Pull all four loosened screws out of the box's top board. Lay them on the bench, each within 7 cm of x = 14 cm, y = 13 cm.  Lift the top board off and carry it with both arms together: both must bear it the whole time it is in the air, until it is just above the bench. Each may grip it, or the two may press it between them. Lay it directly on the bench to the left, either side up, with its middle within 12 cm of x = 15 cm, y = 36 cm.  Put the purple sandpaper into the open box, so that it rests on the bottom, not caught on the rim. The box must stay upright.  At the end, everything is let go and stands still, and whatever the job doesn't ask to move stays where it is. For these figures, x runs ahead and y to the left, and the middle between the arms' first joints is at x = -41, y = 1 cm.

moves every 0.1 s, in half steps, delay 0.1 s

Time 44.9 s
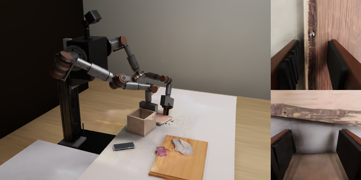C520 R526727696503600500581497441046e466632649 L562728724486585450440452436026e518667816

hold
R500502500
R500504500
R501506502
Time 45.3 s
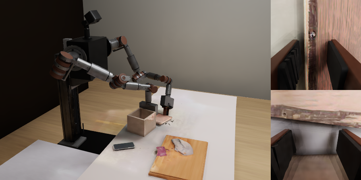C520 R526728696503600500581497441046e466632650 L562728724486585450440452436026e518667816

hold
hold
hold
hold
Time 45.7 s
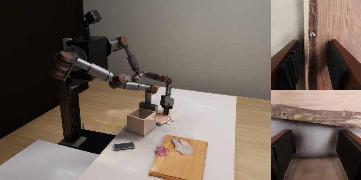C520 R526729697503600500581498441046e465632651 L562728724486585450440452436026e518667816

hold
R501498502499502498500 L499500498
R504496505499506496500 L497500499
R508498510499510496500 L497500497
R507500512501512497500 L497500497
R508498516501512497500
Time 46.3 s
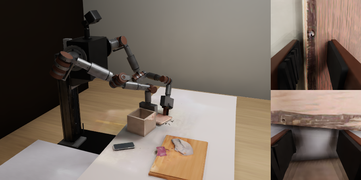C520 R526729698505600499578496437046e465631652 L562728724486585450440453436026e518667816

R511500513500510496500
R508498516503506497500
R507498512503502497500 L499498498
R506494511 L500494500
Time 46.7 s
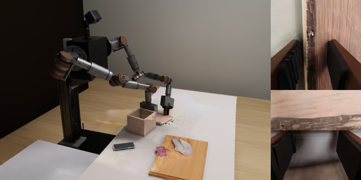C520 R528729699507600499573494432046e465630655 L563728725487586450439454436026e518667816

R508490510503498497500 L501490502
R508482510 L503484501
R507480508 L503478503
R507478508504500499500 L503478501
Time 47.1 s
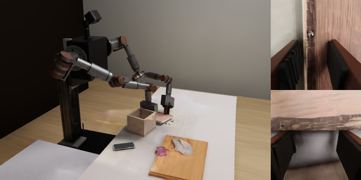C520 R529727700508600500573494432046e464632654 L564726726487586451439454435027e519667817

R507478506e501510485 L503480501
R505488502 L500488500
R502496506 L497496497
L497498497
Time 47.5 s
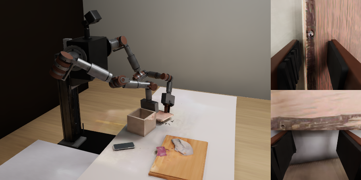C520 R529724701508600501573495432046e465632653 L565723727487586451439454435027e519666818

L497498497
L497498497
hold
R503498503
R503498503
R501496502
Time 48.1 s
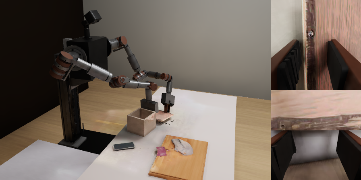C520 R529724701508600501573495432046e465632653 L565723727487586451439454435027e519666818

R501498504
R503498503
R501498504
R501498504
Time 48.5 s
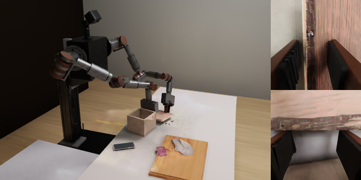C520 R529724701508600501573495432046e465632653 L565723727487586451439454435027e519666818

R503498503
R503498503
R501498504
R501498504
R503498503
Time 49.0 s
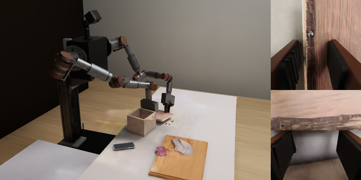C520 R529724701508600501573495432046e465632653 L565723727487586451439454435027e519666818

R503498503
R501496504
R501496504
hold
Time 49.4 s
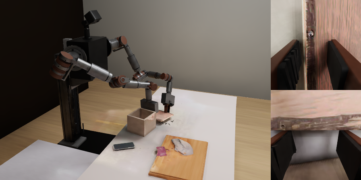C520 R529724701508600501573495432046e465632653 L565723727487586451439454435027e519666818

hold
R507498506503500497500 L501500502
R510498511504500494500 L504498505
R517498523508500493500 L514496514501500502500
R524498531514500491500 L519496523501502504500
